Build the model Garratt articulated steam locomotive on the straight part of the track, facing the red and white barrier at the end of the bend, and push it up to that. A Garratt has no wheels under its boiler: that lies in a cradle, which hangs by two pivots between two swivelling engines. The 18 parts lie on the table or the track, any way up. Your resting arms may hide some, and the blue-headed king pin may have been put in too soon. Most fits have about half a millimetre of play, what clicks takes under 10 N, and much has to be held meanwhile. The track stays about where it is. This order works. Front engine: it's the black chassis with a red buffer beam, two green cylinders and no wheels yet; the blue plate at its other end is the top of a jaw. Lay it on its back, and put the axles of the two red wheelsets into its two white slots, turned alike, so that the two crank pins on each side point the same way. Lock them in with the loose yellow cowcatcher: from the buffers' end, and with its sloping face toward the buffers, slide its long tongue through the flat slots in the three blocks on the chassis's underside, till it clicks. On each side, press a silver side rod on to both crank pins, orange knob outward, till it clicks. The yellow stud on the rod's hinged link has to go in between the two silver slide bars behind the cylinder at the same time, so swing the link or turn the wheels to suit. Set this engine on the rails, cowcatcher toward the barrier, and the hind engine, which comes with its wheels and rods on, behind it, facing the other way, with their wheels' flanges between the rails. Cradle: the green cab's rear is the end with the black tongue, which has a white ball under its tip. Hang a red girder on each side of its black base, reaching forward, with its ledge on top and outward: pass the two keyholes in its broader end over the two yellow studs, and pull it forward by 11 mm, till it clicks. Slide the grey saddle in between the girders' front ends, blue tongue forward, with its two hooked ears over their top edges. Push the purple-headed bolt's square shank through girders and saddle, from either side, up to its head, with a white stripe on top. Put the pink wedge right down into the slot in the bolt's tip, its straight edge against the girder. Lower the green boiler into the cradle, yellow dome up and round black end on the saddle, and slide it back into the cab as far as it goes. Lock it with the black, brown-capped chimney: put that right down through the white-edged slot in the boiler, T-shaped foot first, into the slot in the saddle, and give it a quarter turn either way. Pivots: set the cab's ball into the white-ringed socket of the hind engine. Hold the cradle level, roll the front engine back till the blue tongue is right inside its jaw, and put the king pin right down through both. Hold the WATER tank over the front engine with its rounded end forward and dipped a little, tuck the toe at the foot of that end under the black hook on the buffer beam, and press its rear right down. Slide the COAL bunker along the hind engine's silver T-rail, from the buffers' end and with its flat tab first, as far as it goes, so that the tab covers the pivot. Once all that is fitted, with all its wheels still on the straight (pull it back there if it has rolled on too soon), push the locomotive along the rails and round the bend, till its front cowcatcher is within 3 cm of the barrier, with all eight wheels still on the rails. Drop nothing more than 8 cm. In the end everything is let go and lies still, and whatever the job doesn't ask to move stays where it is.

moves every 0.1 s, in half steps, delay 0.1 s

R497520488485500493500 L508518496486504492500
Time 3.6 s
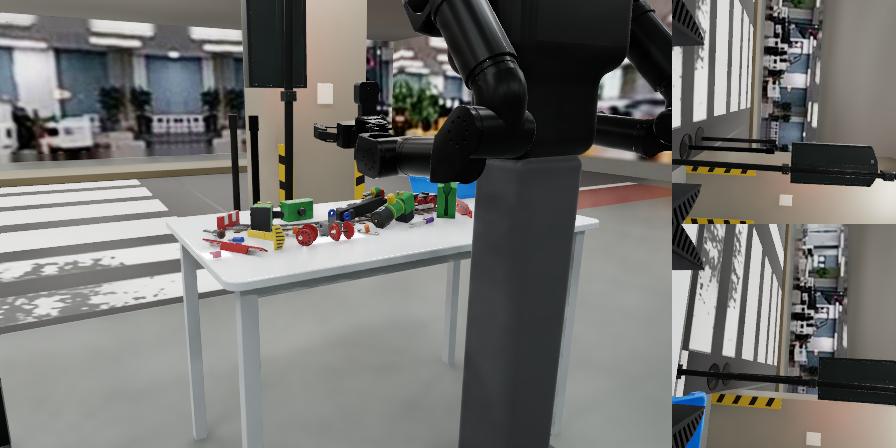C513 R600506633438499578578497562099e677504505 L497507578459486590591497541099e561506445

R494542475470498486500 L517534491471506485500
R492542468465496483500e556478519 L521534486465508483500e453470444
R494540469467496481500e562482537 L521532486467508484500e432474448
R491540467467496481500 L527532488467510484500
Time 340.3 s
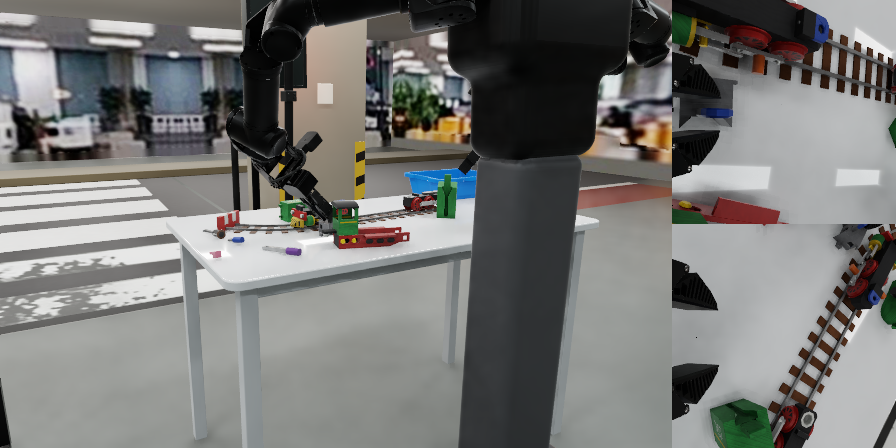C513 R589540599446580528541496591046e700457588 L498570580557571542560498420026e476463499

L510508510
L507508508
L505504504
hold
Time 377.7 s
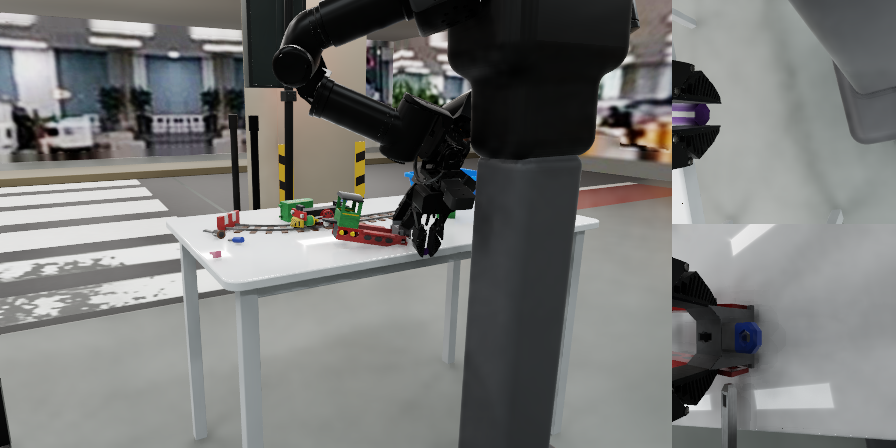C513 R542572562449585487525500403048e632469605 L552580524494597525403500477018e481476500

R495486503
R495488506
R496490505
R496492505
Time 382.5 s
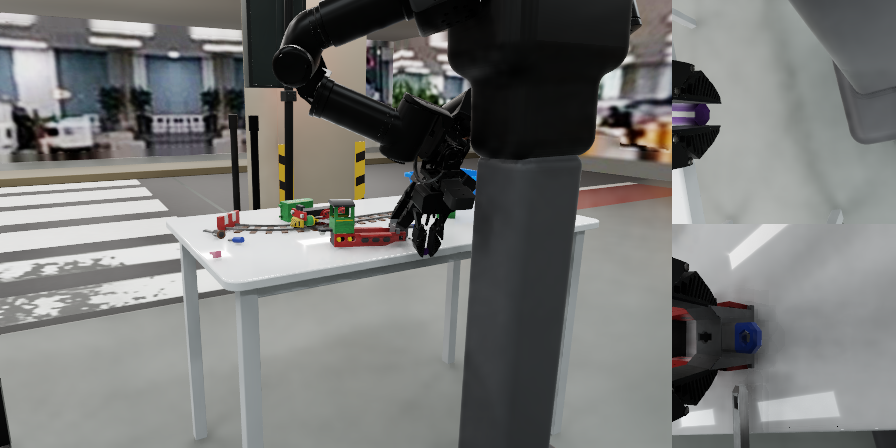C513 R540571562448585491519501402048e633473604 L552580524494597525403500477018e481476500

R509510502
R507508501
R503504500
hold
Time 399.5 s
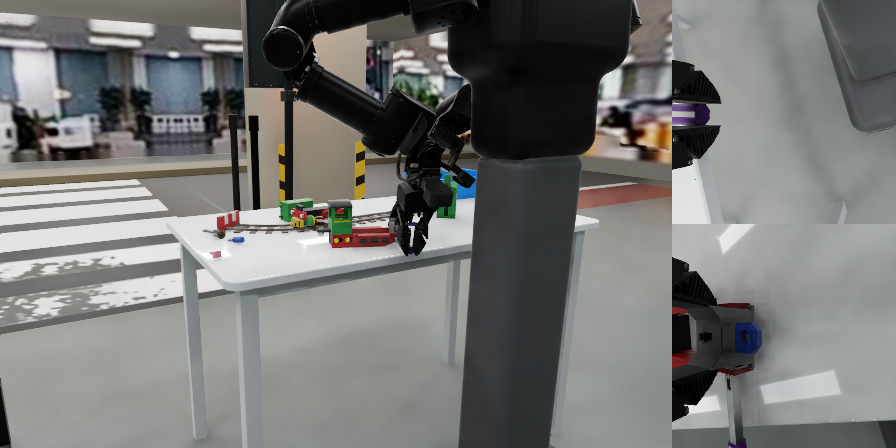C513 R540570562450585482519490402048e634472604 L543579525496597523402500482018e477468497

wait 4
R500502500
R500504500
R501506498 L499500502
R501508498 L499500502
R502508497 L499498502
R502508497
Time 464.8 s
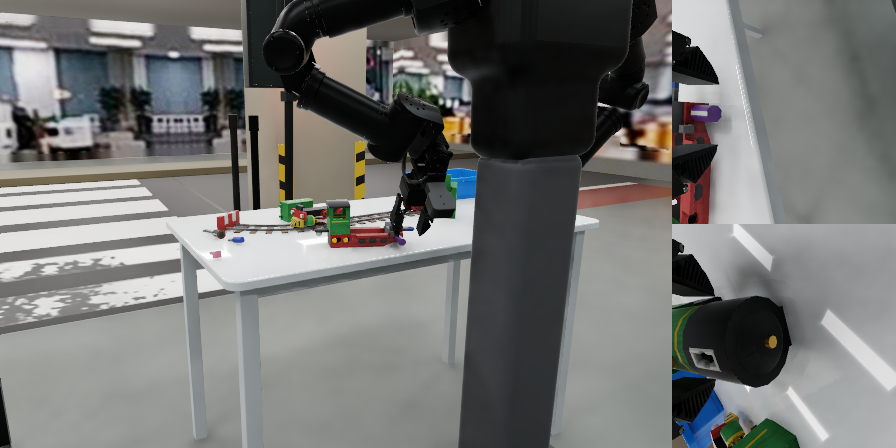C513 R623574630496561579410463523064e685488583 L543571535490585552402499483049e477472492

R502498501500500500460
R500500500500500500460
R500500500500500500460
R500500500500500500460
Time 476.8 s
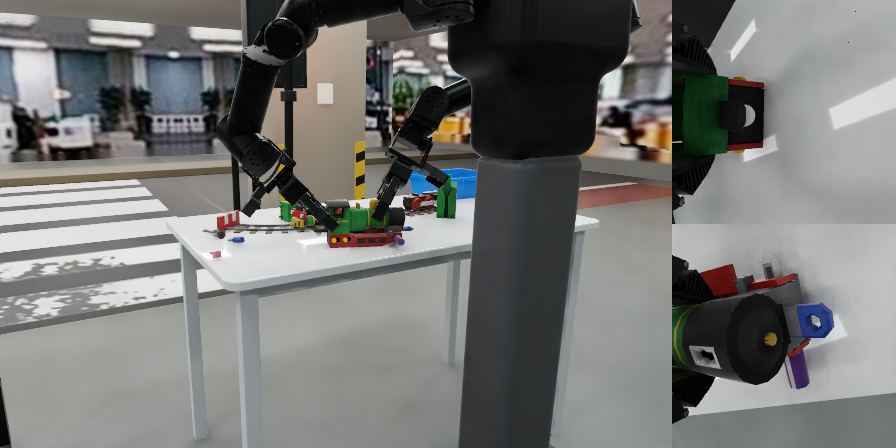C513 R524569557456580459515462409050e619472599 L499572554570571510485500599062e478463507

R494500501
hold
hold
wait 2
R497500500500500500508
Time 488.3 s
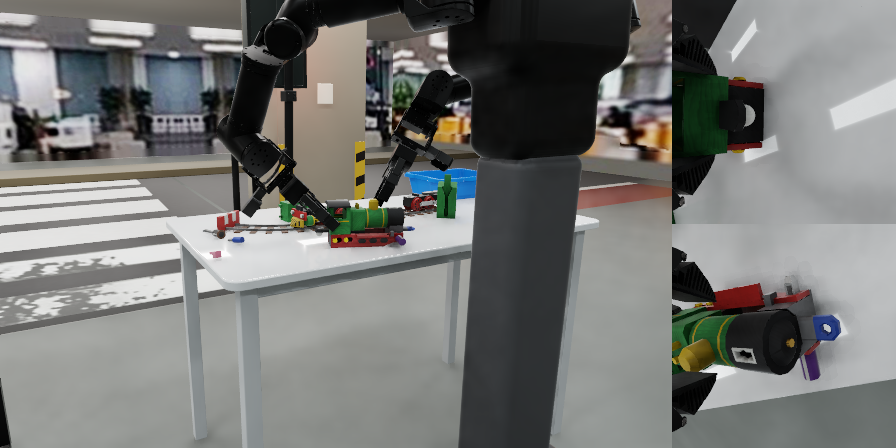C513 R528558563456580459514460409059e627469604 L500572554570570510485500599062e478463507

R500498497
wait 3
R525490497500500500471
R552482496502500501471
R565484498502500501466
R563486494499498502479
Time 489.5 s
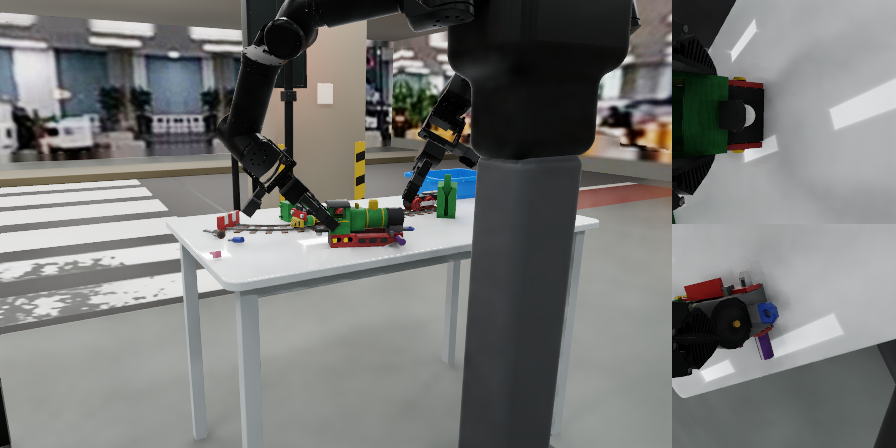C513 R547556562455580459514461409000e644468607 L500572554570570510485500599062e478463507

R509534495e497506498
R502536501
R496524502
R497522500
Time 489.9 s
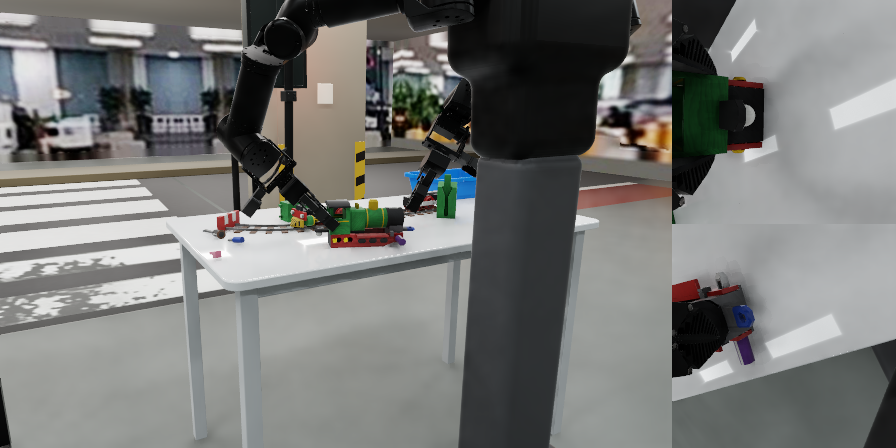C513 R549562561456580459514461409000e644469606 L500572554570570510485500599062e478463507

R494522501
R497520498
R497512500
R494504501
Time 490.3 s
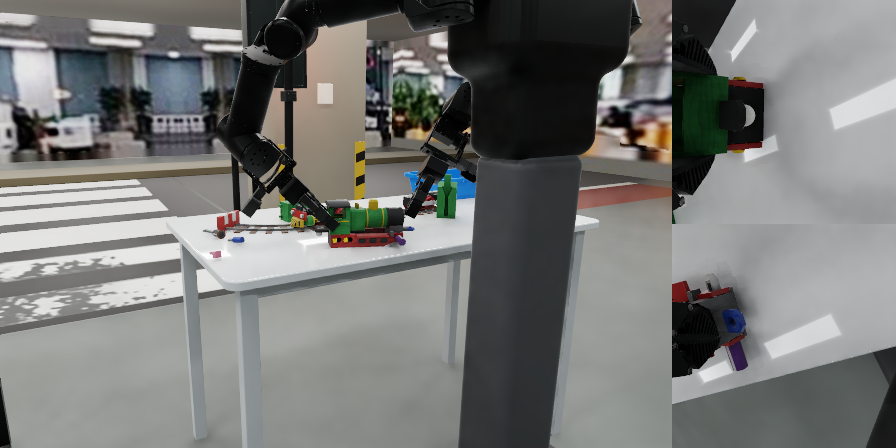C513 R548566561456580459514461409000e643471606 L500572554570570510485500599062e478463507

R494502501
R494502501
R494502501
R493500499
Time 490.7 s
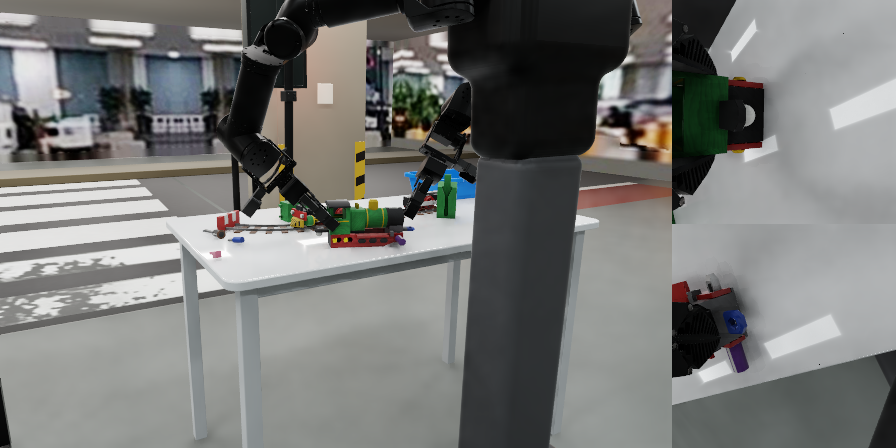C513 R547566561456580459514461409000e642471605 L500572554570570510485500599062e478463507

R493500499
R492502501
R492500501
R492500501
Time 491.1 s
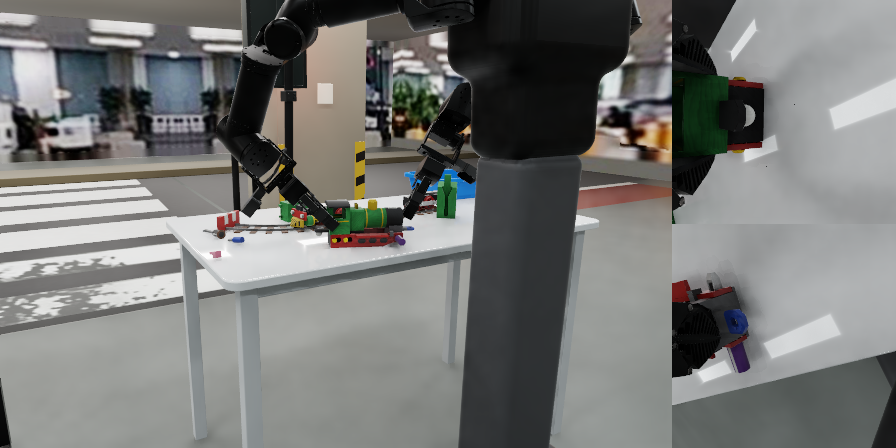C513 R546566561456580459514461409000e641472605 L500572554570570510485500599062e478463507

R490498500
R490498500
R490496500
R490496500
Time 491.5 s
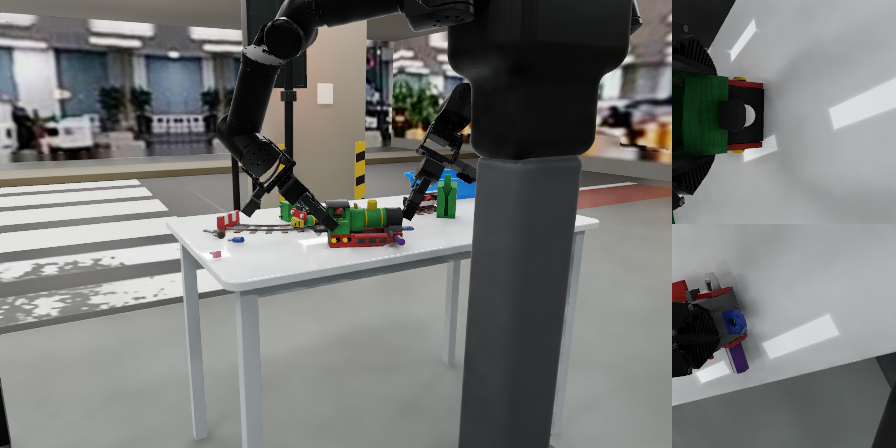C513 R546567561457580459514461409000e640472605 L499572554570571510485500599062e478463507

R490496500
R490496500
R490496500
R490494500
R490494500
R490494500
R492494501
R492494501
R492496501
R492496501
R492494501
R492494501
R492494501
R492494501
R492496501
R492496501
R492494501
R499494502
R506494502
R515494504
R521494506
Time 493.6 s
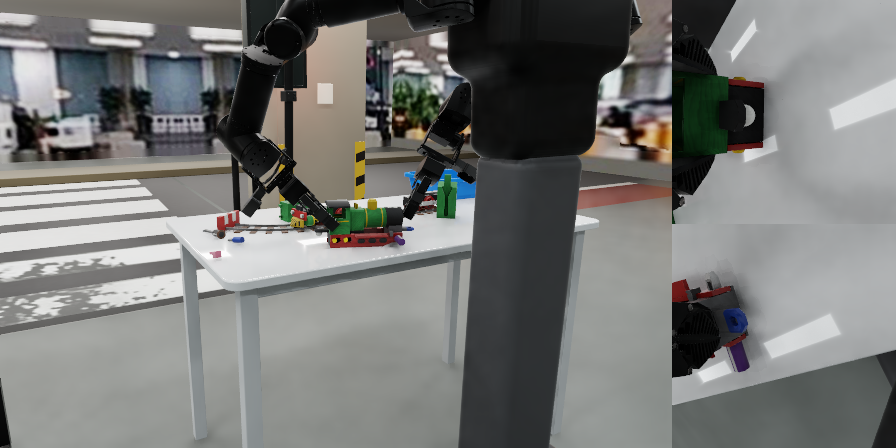C513 R546566561456580459514461409000e641471605 L500572554570570510485500599062e478463507

R528472507500500500540
R532450508500500500540
R528446507500500500540
R523456506500498500525
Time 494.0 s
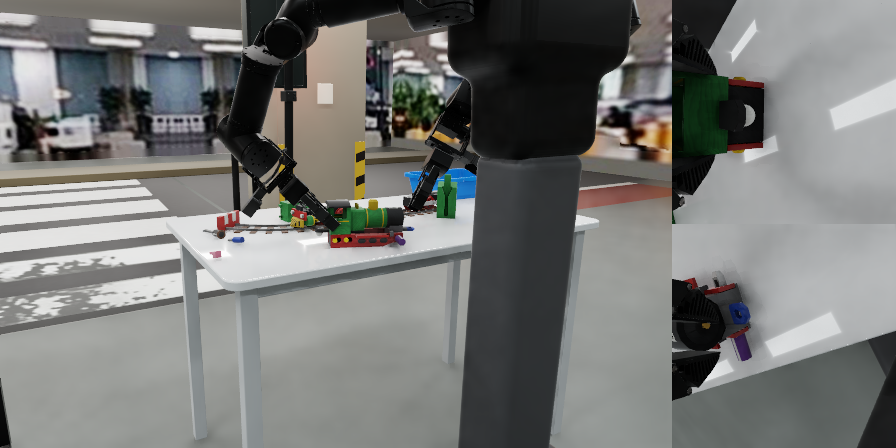C513 R552558562455579459514460409037e647468607 L500572554570570510485500599062e478463507

R515476504500498500513
R506490505501500498506
R504498501
hold
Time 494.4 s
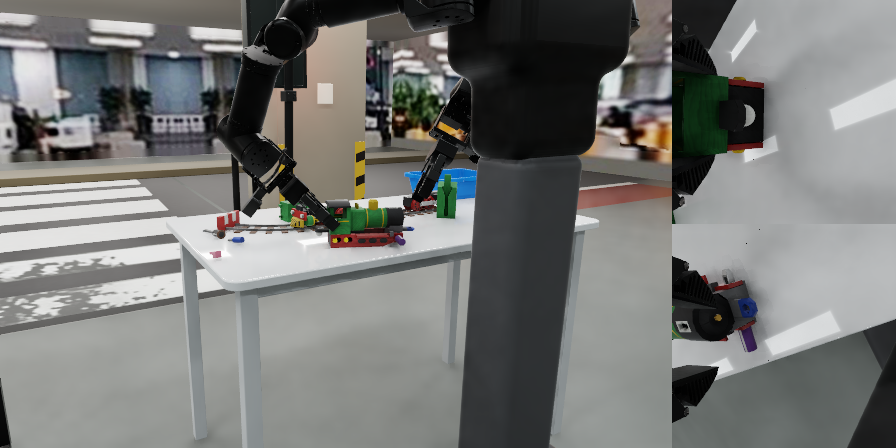C513 R554555562456580458514460409049e650465608 L500572554570570510485500599062e478463507

hold
hold
L500500500500500500514
L500500500500500500512
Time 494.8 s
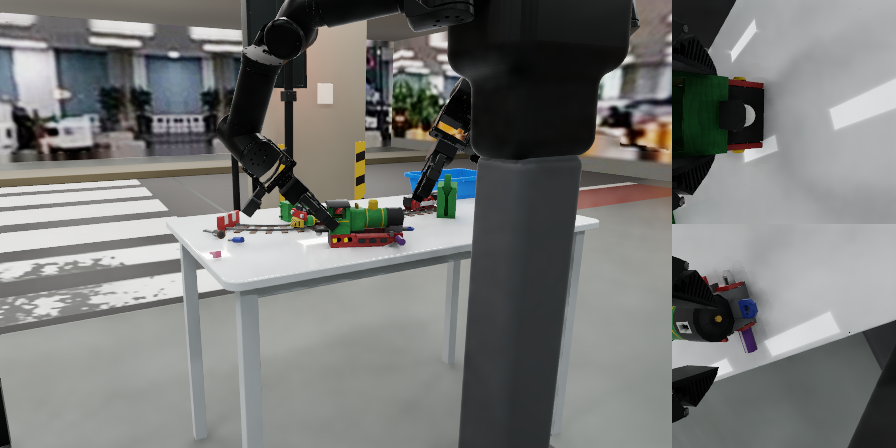C513 R554555562456580459514461409049e650465608 L500572554570570510485500599062e478463507

L500500500500500500510
L500500500500500500505
hold
hold
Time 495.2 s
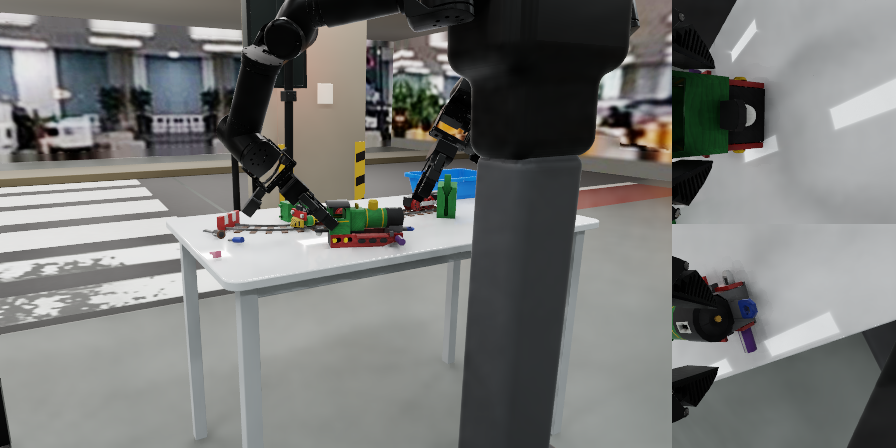C513 R554555562456580459514461409049e650465608 L500571554570570510485500599073e478463507

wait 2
L477478497
L454456494
L446450497
L457456499
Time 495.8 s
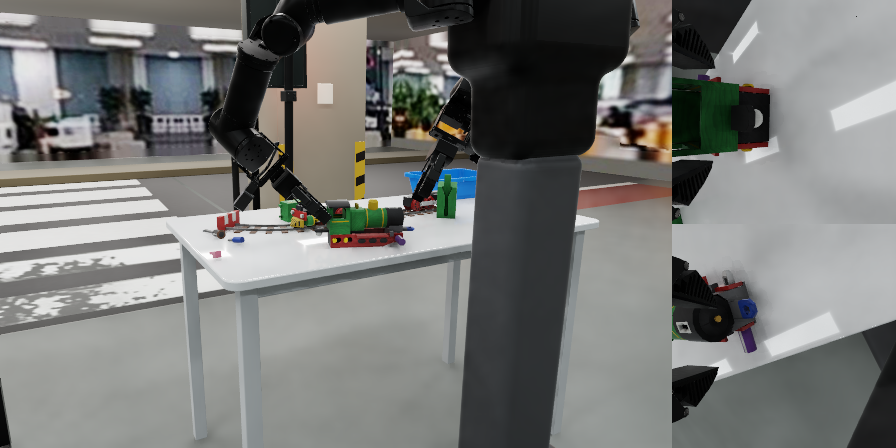C513 R554555562456580459514461409049e650465608 L493565553571570510485500599073e476461504

L477476500
L492492501
hold
hold
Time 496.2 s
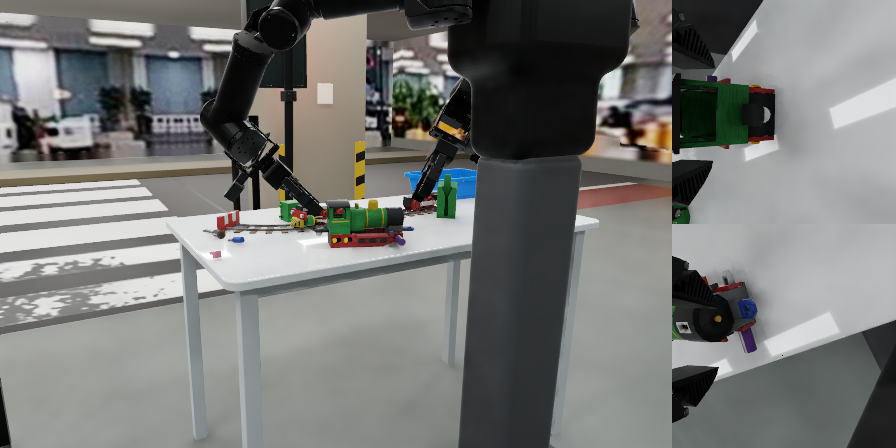C513 R554555562456580459514461409049e650465608 L490562553570570511485500599073e475458503

L485500503493486505490
L467502507484472510490
L461500507483466512482
L464498510484466510487
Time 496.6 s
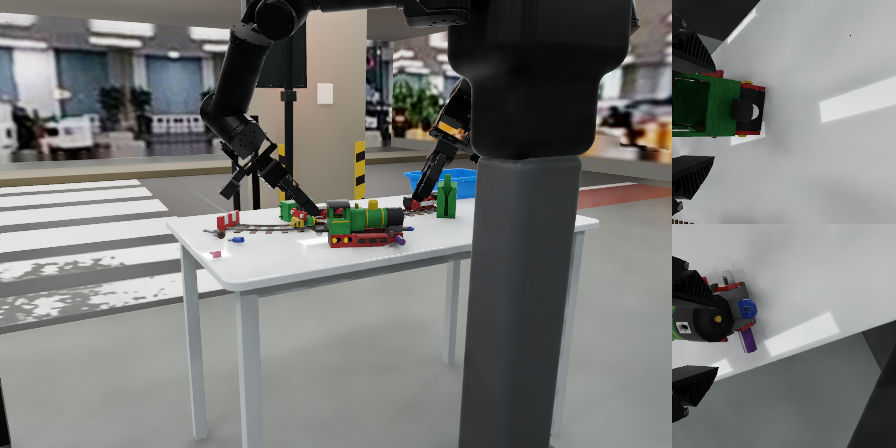C513 R554555562456580459514461409049e650465608 L485563554565575515472506596065e474454501

L464498507484468510486
L464500510483468512491
L464500510484466510495
L464500507484466510500
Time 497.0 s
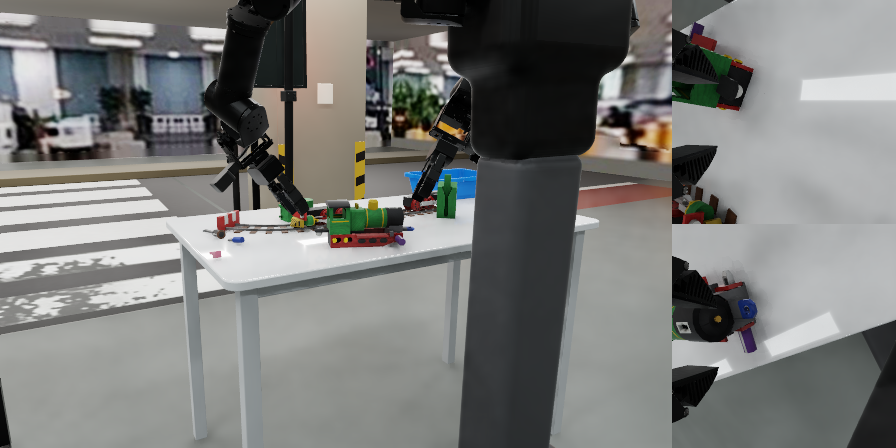C513 R554555562456580459514461409049e650465608 L476563556553583521445514582049e473445499

L462500506486466512500
L464500507487466510500
L465500508488466508500
L464500507490466510500
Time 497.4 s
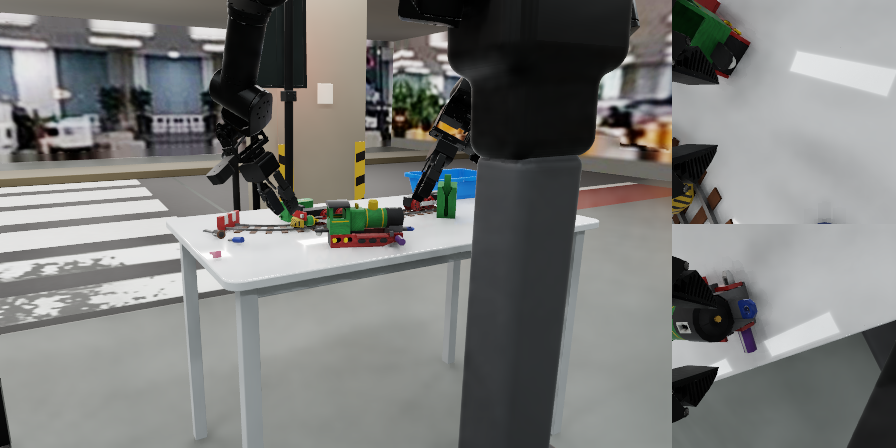C513 R554555562456580459514461409049e650465608 L469564557542588524427517566049e473440499

L463500508491464508500
L463500508492464507500
L463502508494464508500
L463500511495464509500
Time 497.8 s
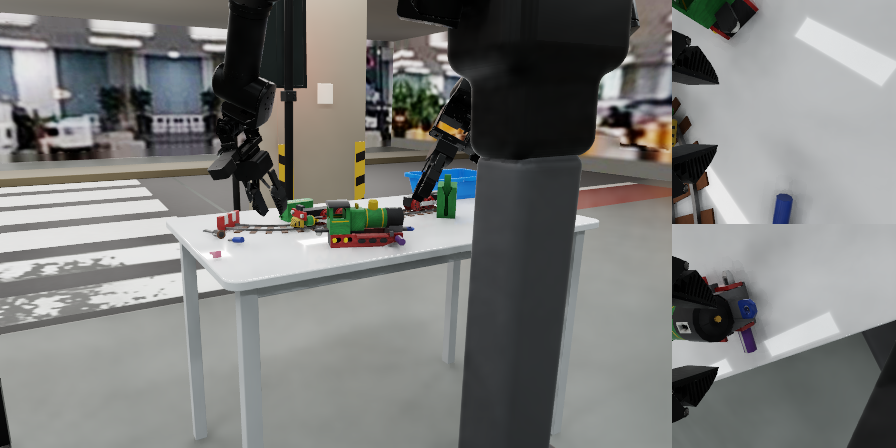C513 R554555562456580459514461409049e650465608 L459564559527592529409515539049e473437499

L464500510494464508500
L464500510494464508500
L462500513497464507500
L461500510499464507500
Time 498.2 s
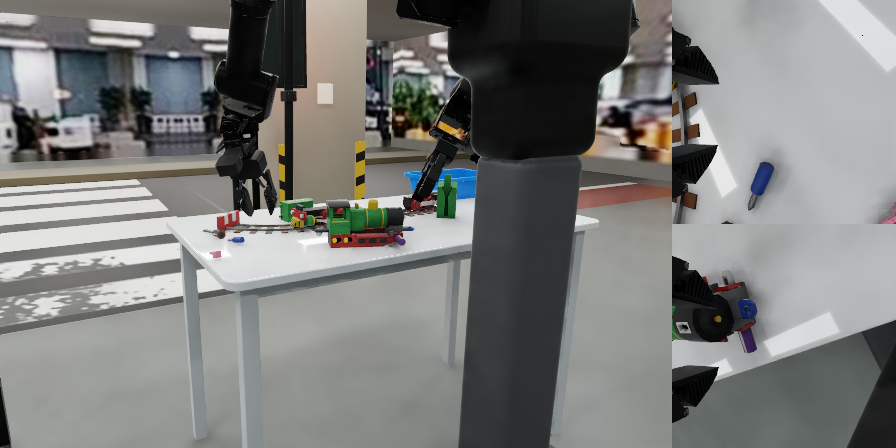C513 R554555562456580459514461409049e650465608 L452565560515594531402511515049e473436500

L461502507499464507500
L462504506501462506500
L461502507503462505500
L462504506503462505500
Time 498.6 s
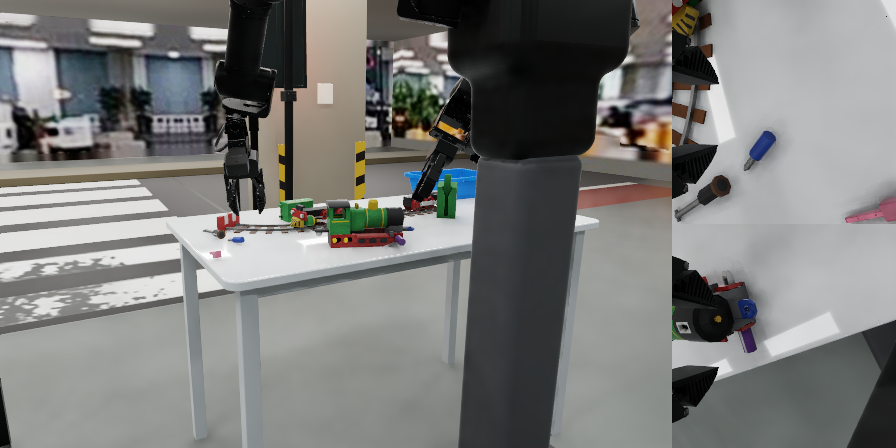C513 R554555562456580459514461409049e650465608 L444565563502594534401506487049e473437500

L462504506505464507500
L464504507505464507500
L465504505505466504500
L471502507505472504500
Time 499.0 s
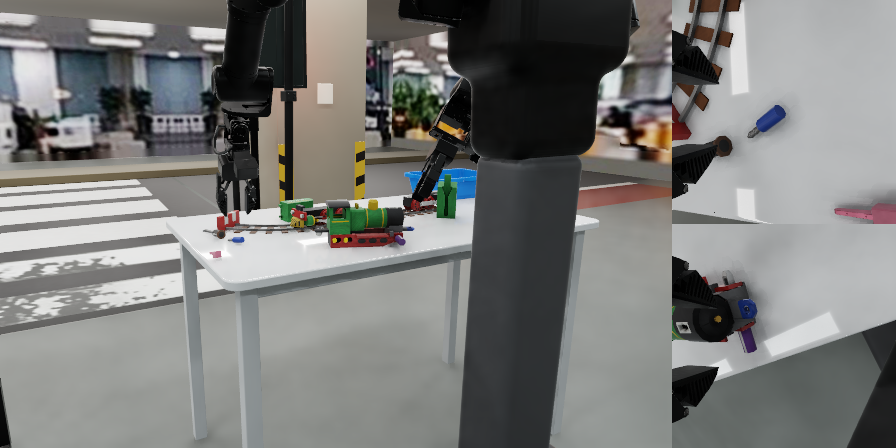C513 R554555562456580459514461409049e650465608 L436565564488593535408503461049e472440498

L473502504505478504500
L489502501502488501500
L490502500502490501500
L488500503503488502500
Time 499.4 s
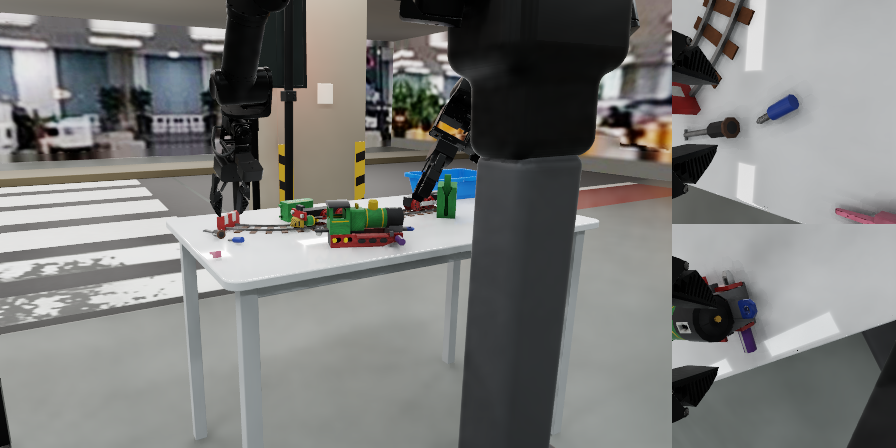C513 R554555562456580459514461409049e650465608 L431565565481592536414502449049e472441498

L485502503503486502500
L488502503502486501500
L486502502500486503500
L490502502502490501500
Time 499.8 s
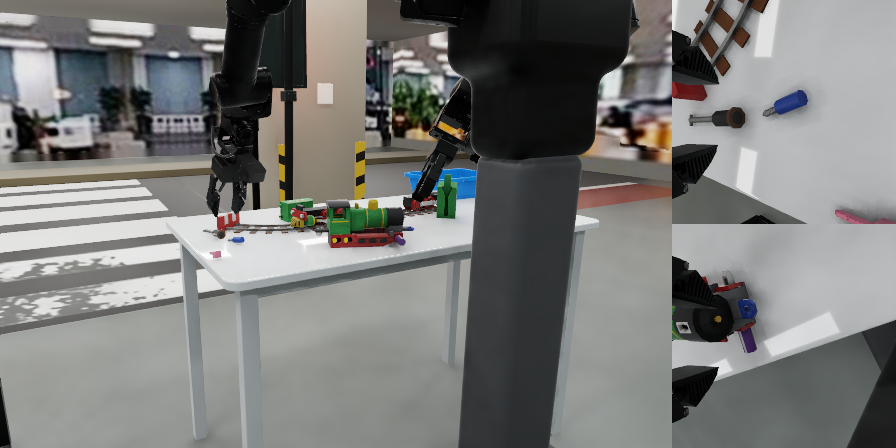C513 R554555562456580459514461409049e650465608 L428565565476591535420502440049e472442497

L498502503
hold
hold
hold
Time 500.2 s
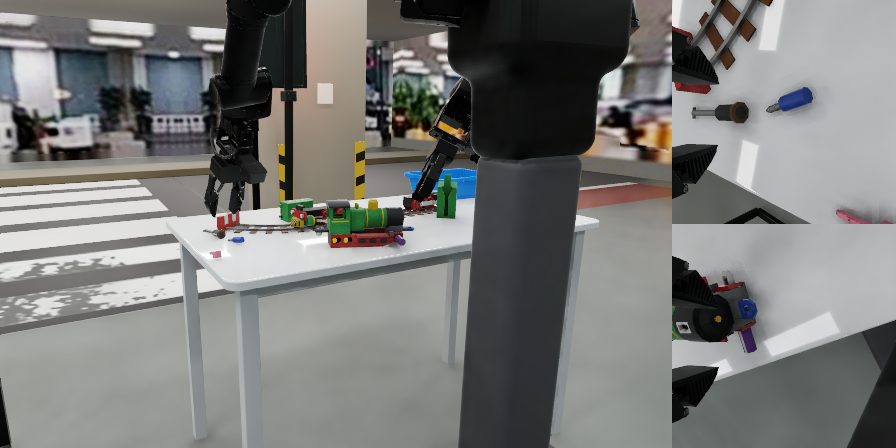C513 R554555562456580459514461409049e650465608 L427566565475590534422502438049e472443498

hold
L497524510499500502493
L491542518496498502493
L494538513496498502494
L491532508
L491530505
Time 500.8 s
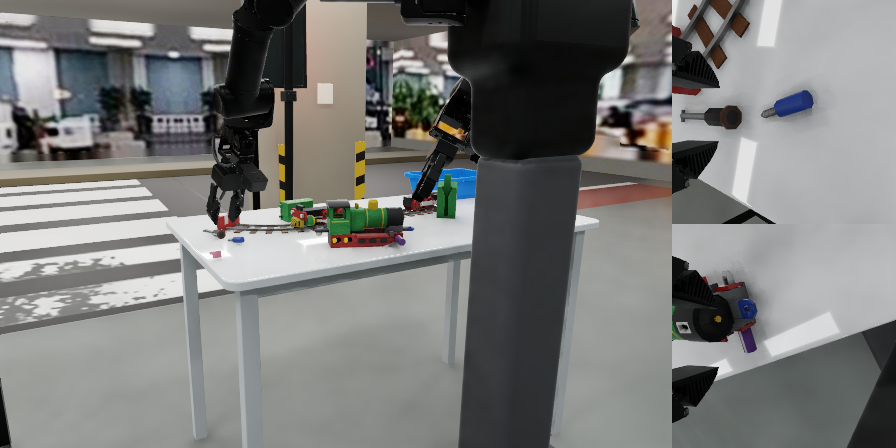C513 R554555562456580459514461409049e650465608 L426572569474591533422500437043e474448504

L493522505
L493516505
L495516506
L496516505
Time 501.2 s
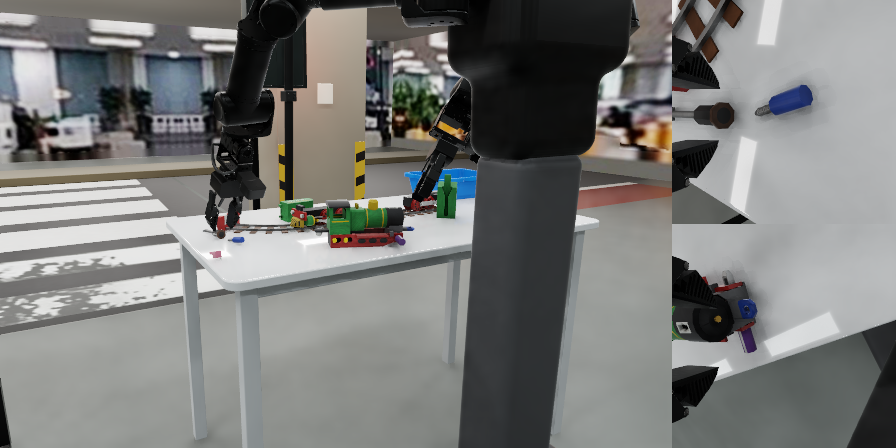C513 R554555562456580459514461409049e650465608 L425576570473591533423500437042e476452508

L497512500
L497510500
L498512503
L498514503
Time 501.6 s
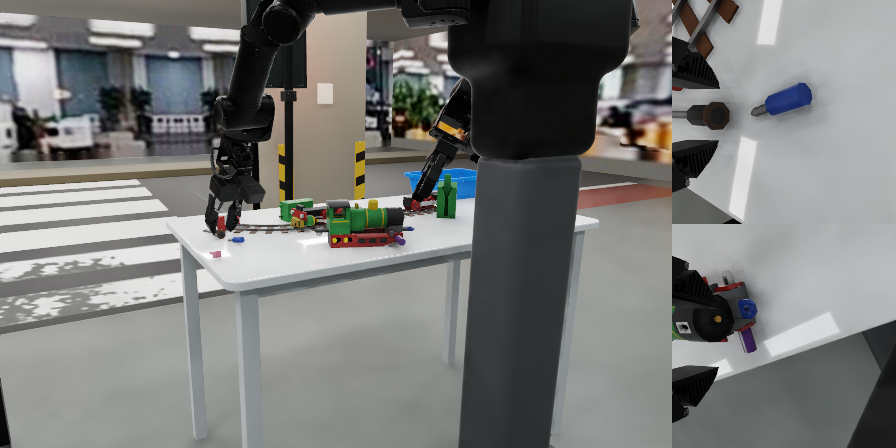C513 R554555562456580459514461409049e650465608 L424579571473591533423500437042e477455510

L497512500
L498506499
hold
hold
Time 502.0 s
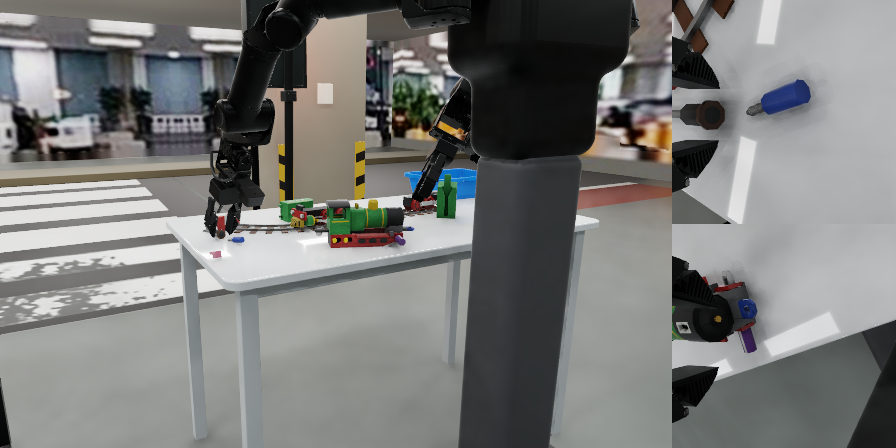C513 R554555562456580459514461409049e650465608 L424580571473591533423500437042e478457511

hold
L500502500498500499460
L500500500498500499460
L499500502500500500467
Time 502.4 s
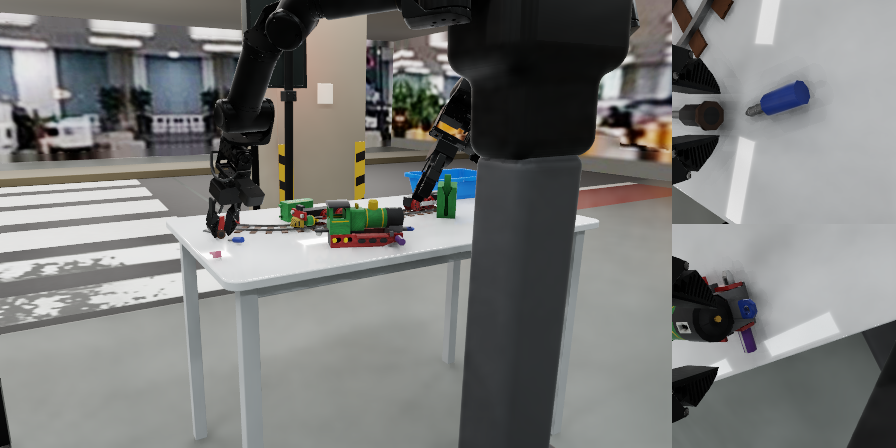C513 R554555562456580459514461409049e650465608 L424581571474591532423500437023e478457511

L498500499500500500478
L500500500500500500478
L500500500500500500478
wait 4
R517486517508490499500 L500468497
R535470533518480497500 L502438494
R537460543524476496500 L511422483
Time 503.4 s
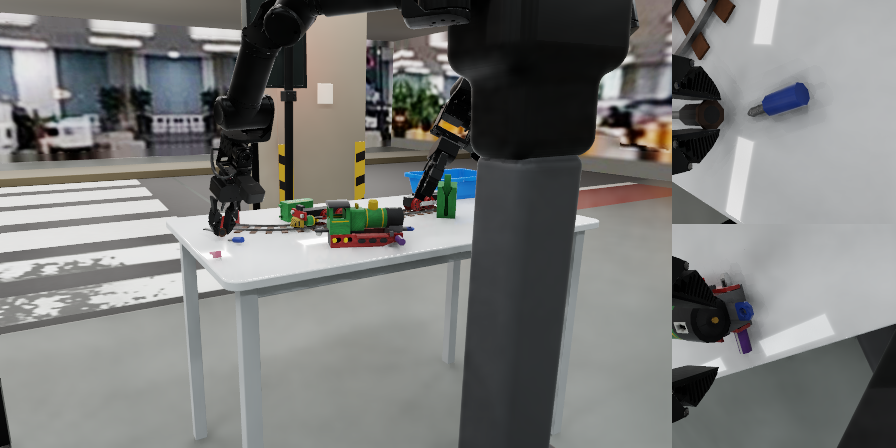C513 R557553564459582460518464408049e650462609 L424577570474591532423500437023e477454509

R537460537522474498500 L527428470
R538462538521474496500 L542438473509488492490
R540462540522476495500 L554442487516478487490
R522476523514486498500 L561450500518474484490
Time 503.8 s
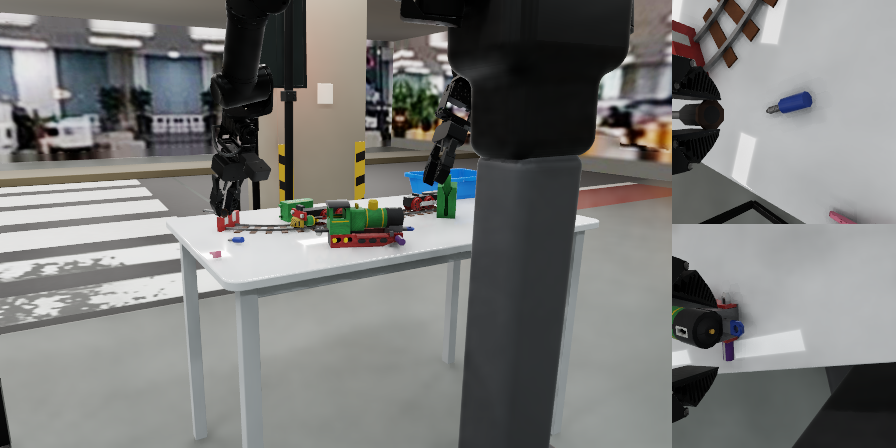C513 R565546573468589467534478408049e652452611 L429563564474591533427504432023e472442495

R506492505 L564454510521470483490
Re496492502 L561456513521470483490
Re494492501 L562458512521470483490
L558458513521470483490
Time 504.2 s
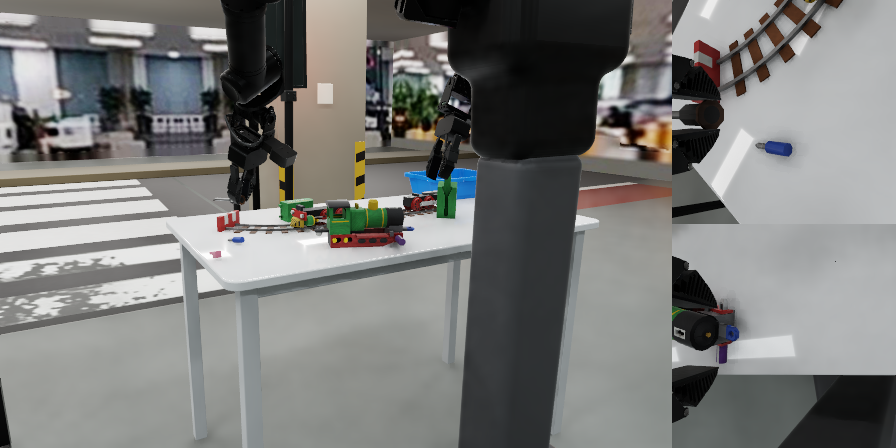C513 R567544575470590470537482409049e653448611 L441555564476589540446521419024e471440479

L560458512521472483490
L558458511521472483490
L559458509521472481490
L559458509521472481490
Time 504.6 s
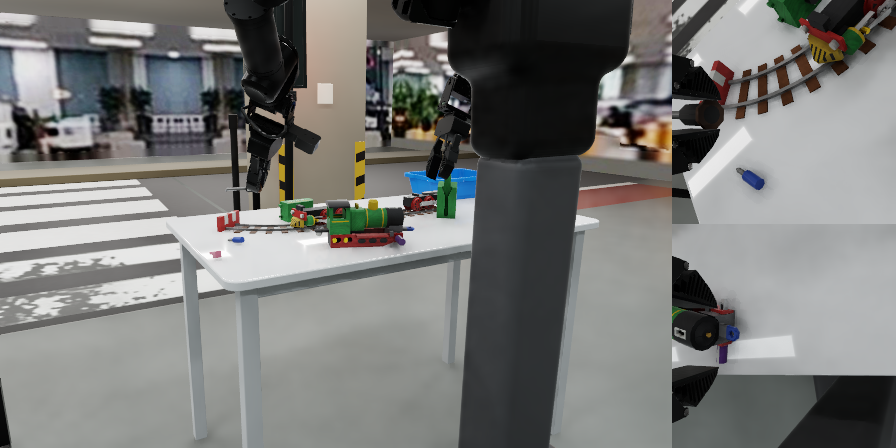C513 R567544575470590470538482409049e653448611 L452547565477585547468539413024e473444465

L558458511519472479490
L559458509519474479490
L557456509519474479490
L561458508517474478490
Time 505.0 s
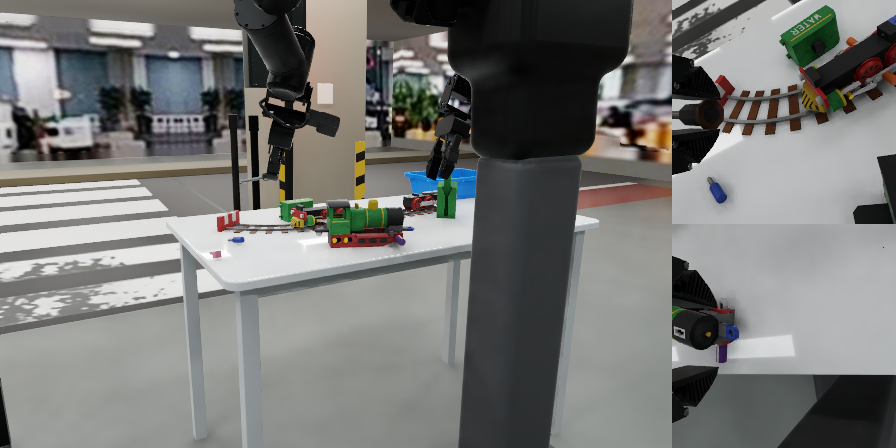C513 R567544575470590470538482409049e653448611 L463539566478582553494553416024e476448456

L559458509519474479490
L559460509519474479490
L559462506517476478490
L559468506517476478490
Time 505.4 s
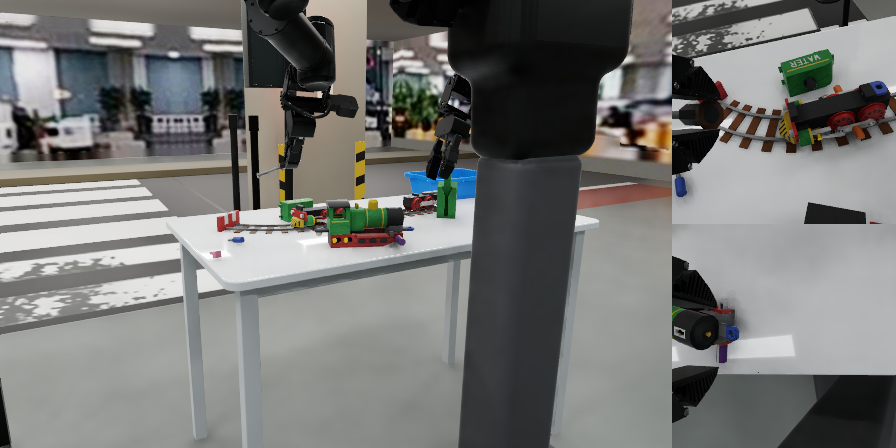C513 R567544575470590470538482409049e652448611 L474532567479578559520563425024e478450452

L556476507519476477490
L559484506517478475490
L559490506517476475490
L536492506510488488490
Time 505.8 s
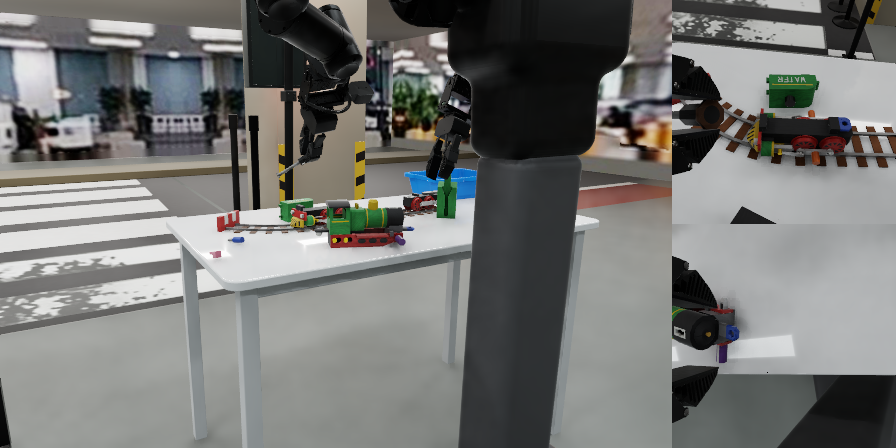C513 R567544575470590470538482409049e652448611 L485528568481573565545565440024e478450453

L510494503
hold
hold
L524500502507490488490
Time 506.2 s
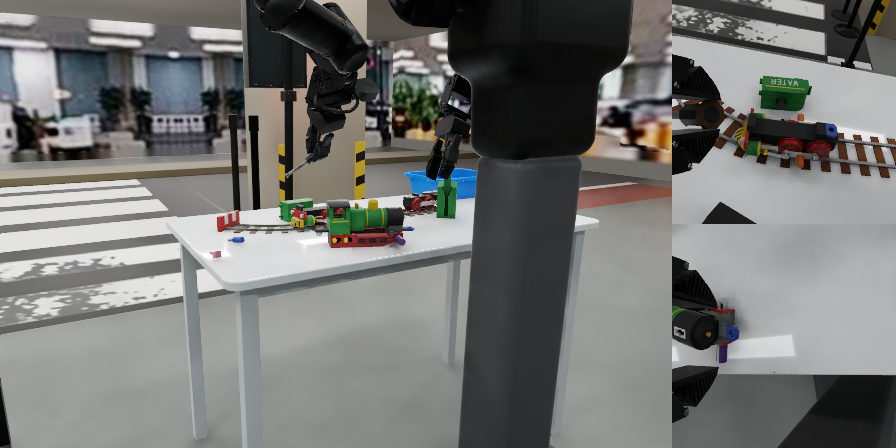C513 R567544575470590470538482409049e652448611 L488527569481572567549566443024e476448455

L546502503514480476490
L555500505516478474490
L553500507516478474490
L552502506516478474490
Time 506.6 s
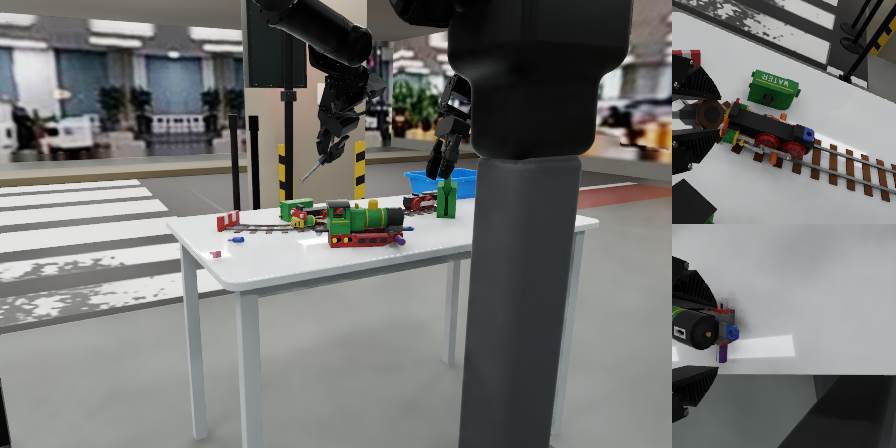C513 R567544575470590470538482409049e652448611 L499527569483568572569560460024e474445460

L552506503516478474490
L553508501514480473490
L554508500514480470490
L554508503514480470490
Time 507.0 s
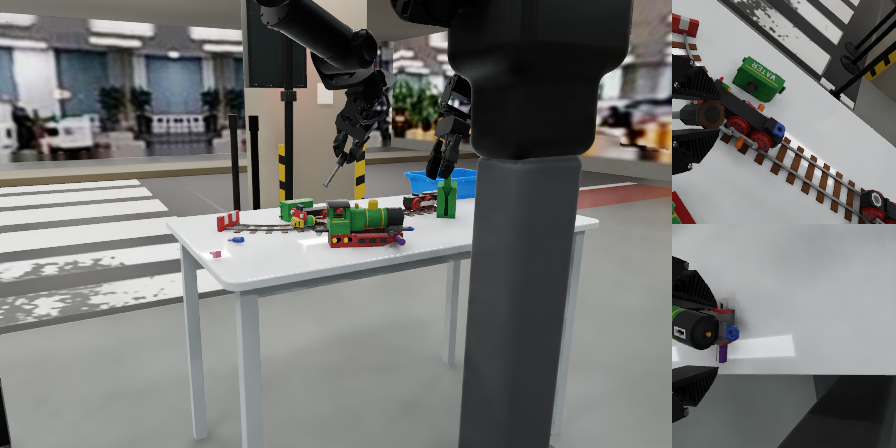C513 R567544575470590470538482409049e652448611 L509527570484562577585548479024e473444466

L556510501512482469490
L555510498512482469490
L555510498512480469490
L558510498513482467490
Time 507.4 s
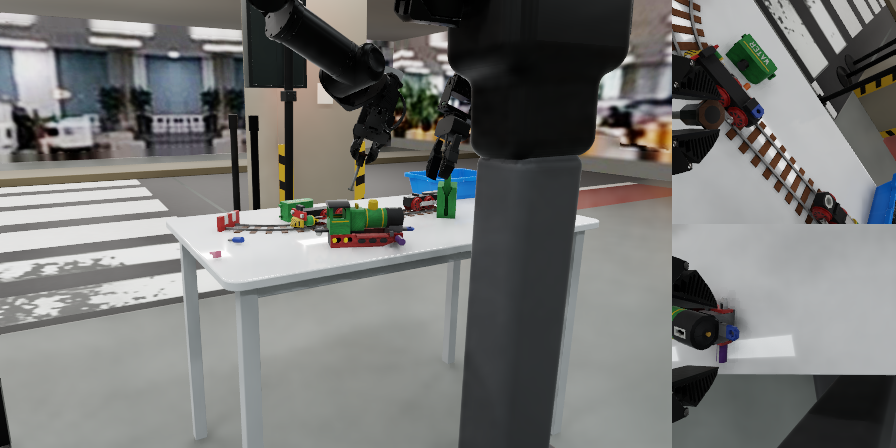C513 R567544575470590470538482409049e652448611 L520528571486556581596529497024e472447474

L560510499515482466490
L559514491512482466490
L561516482511482468490
L543520465506488479490
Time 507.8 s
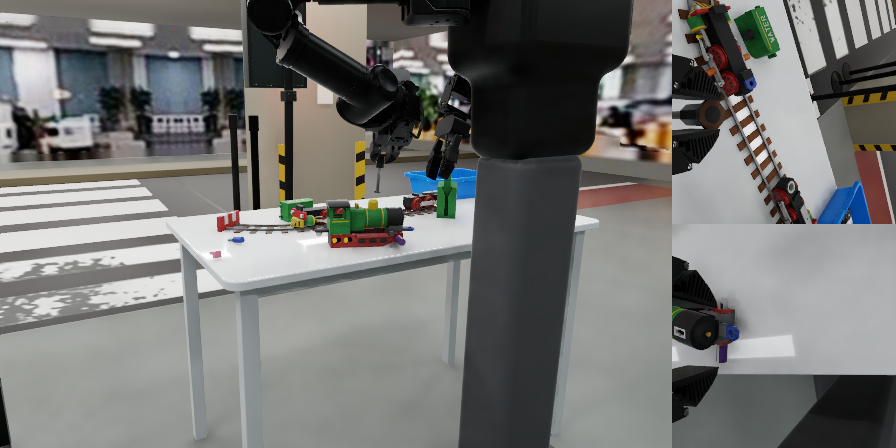C513 R567544575470590470538482409049e652448611 L530528571487551585599508511024e472454483

L530522453502496488490
L512520456
L506516461
L502510476
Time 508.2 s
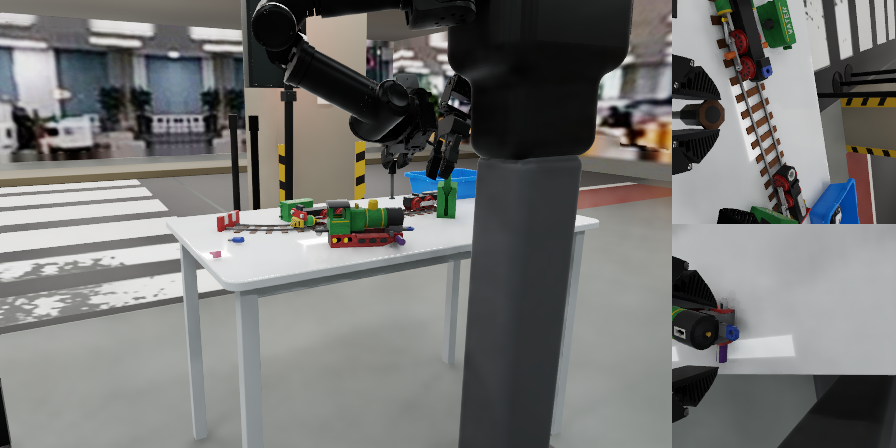C513 R567544575470590470538482409049e652448611 L536531563488549586599500514024e473461483

L502506488e502508481
L501502496e503508484
hold
hold
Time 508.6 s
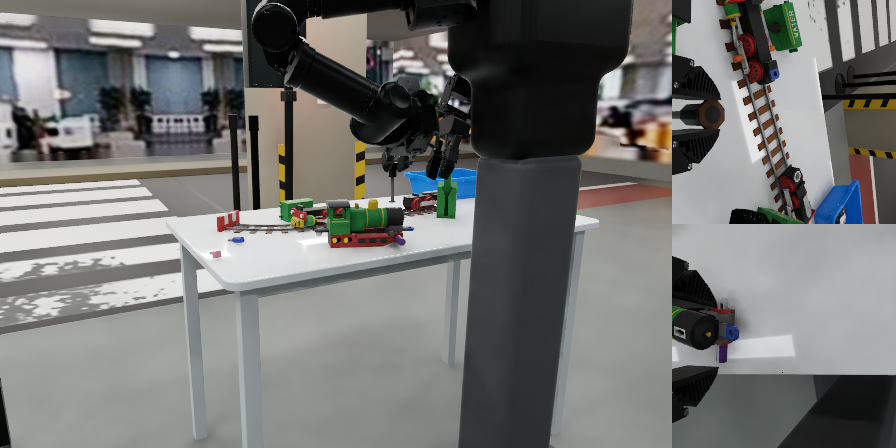C513 R567544575470590470538482409049e652448611 L536533561487550586599500515024e474462481

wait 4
L503508500500500503490
L506516499502498504490
L504516501
L503514500
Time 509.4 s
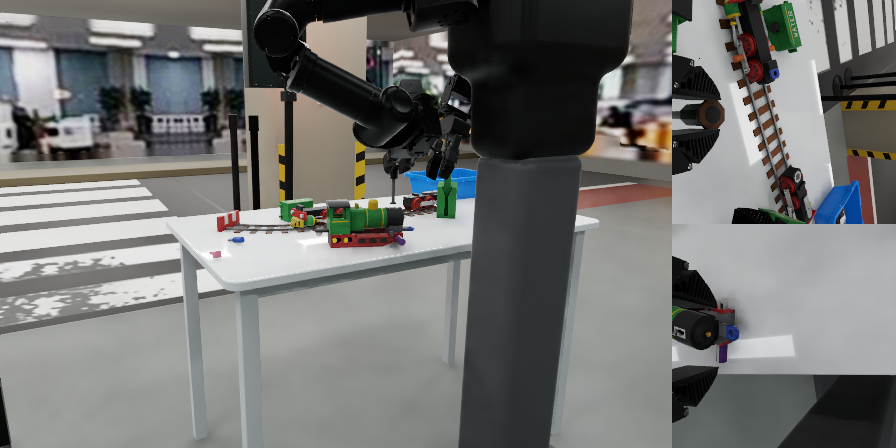C513 R567544575470590470538482409049e652448611 L537534561486549586599501515024e474465483

L498510499499500502490
L500510500e503510490
L499510502e503510487
L496510499
